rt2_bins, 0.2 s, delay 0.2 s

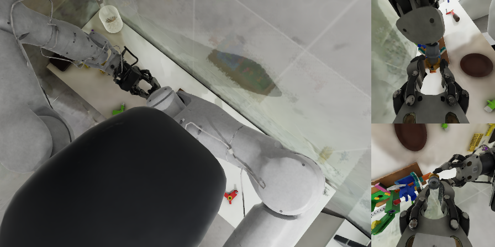R 275 187 148, 12 40 -91, 15 90 42, 21. L 292 219 103, 12 -95 -29, -92 1 -40, 34. Camera 156 -38 994, 14 12 -98, 65 -76 0

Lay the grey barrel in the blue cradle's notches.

0 125 118 144 127 133 120 209 128 128 128 127 128 128 254
